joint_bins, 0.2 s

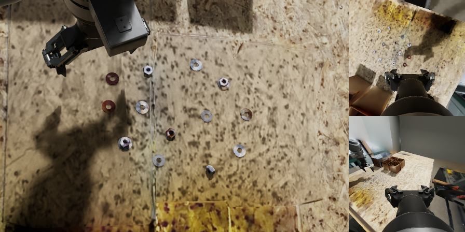R joints -128 50 109 122 49 -34 -51, 307 -452 269, 76 30 -58, 39 -92 4, 103. L joints 141 51 -90 -97 1 -13 59, 450 126 51, 0 -10 -99, -34 94 -10, 103. Camera 148 199 700, 31 -26 -91, -9 -97 25

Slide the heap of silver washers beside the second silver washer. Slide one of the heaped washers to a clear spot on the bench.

128 128 128 128 128 128 128 255 130 147 132 133 137 121 131 255
